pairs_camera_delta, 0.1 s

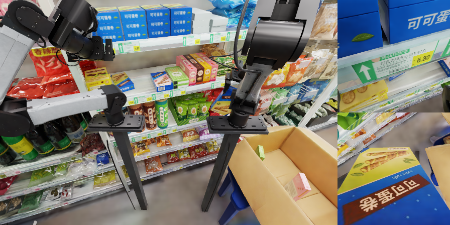R 275 -78 654, -19 65 74, 95 31 -3, 80. L -248 -204 546, 2 -13 99, 100 -1 -3, 98. Camera 419, -2 -76 -65

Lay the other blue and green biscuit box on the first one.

R: position x=-75 y=-24 z=-20 rotation rx=+5.9 ry=-11.8 rz=+1.3 grip=-6 | L: position x=+0 y=+0 z=+0 grip=+1
